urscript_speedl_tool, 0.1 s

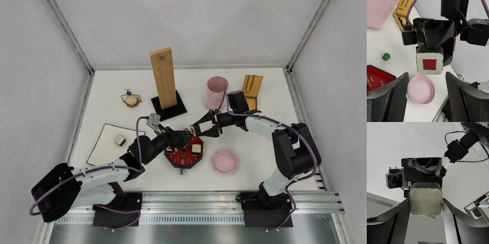R 37 766 403, -96 24 -12, 25 66 -71, 42. L -16 760 376, 74 2 67, 48 -71 -52, 54. Camera 970, -3 87 49, 100 3 0

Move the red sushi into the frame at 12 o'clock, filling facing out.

speedl(in_tool([0.000, 0.000, 0.000, 0.00, 0.00, 0.00]), a=5) # right
rq_move(255) # right
speedl(in_tool([0.000, 0.000, 0.000, 0.00, 0.00, 0.00]), a=5) # left
rq_move(96) # left
